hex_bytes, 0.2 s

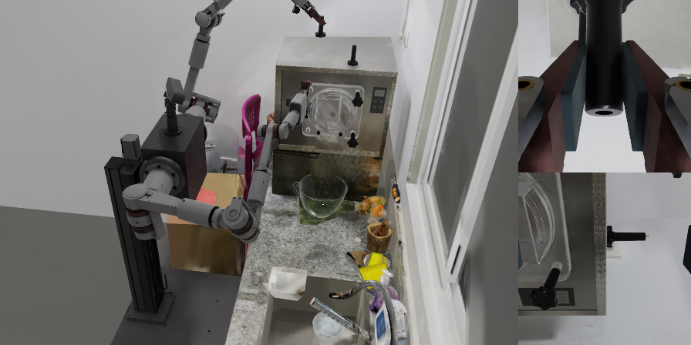R 184 770 1646, 34 1 94, 1 -100 1, 77. L 246 596 1931, 71 71 3, -5 0 100, 16. Base. Head 24 24. Camera 1631, 0 56 83, 100 0 0

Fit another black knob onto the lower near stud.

9547FB70F7DF800804005800800800800800800FFF800800800800800
